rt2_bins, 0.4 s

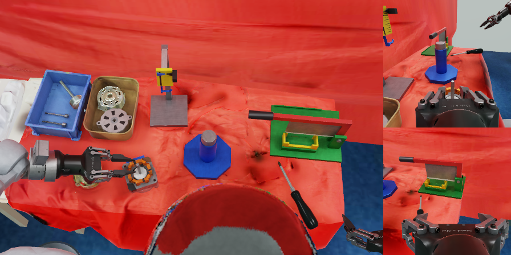R 297 -343 141, 78 23 -58, 26 -97 -3, 102. L 362 224 100, 24 -90 -37, -97 -26 0, 31. Camera -33 21 1107, 46 5 -89, 12 -99 0

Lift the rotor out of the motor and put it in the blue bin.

0 128 128 128 128 128 128 0 131 115 123 129 129 128 255
